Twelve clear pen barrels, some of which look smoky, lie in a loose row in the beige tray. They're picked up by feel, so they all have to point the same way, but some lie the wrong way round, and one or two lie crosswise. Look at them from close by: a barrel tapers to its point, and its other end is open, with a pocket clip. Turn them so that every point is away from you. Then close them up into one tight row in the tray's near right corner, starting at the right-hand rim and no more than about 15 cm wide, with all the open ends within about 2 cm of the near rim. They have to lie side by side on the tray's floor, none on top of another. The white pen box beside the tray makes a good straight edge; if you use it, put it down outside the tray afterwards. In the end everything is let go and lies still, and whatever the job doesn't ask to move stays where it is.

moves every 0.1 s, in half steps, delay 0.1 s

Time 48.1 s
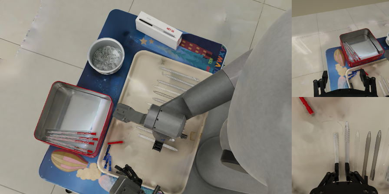C575 R513774292500600500537500593013e581687329 L479722258429555543552501585070e587654189

R493500484
R493500485e483500506
R496500491e484500514
R497500503
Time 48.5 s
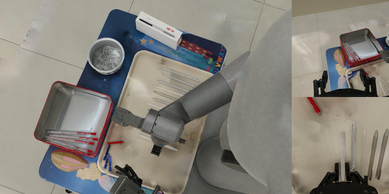C575 R512774289500600499538501593013e579686328 L479722258429555543552501585070e587654189

hold
hold
hold
R499506503
R497512503
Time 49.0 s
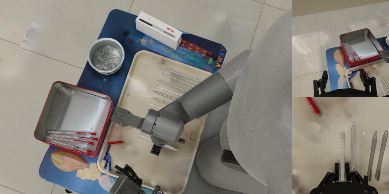C575 R512774289500600500538500593013e578686329 L479722258429555543552501585070e587654189

R497516503
R499518503
R500516500e483500516
R499512498e481500517
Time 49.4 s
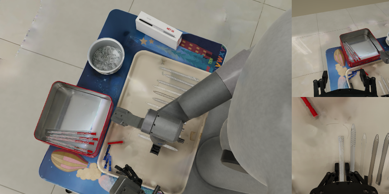C575 R512777289500600499538501592013e577686330 L479722258429555543552501585070e587654189

R495506504
R498504501
R500502500500500500487
R500502500500500500487
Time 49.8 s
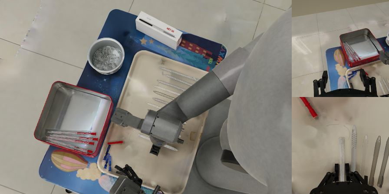C575 R512778290500600500538500593007e575686332 L479722258429555543552501585070e587654189

R500500500500500500493
R500500500500500500494
R499500498500500500494
R499488498
R500476500
R501468497e501500517
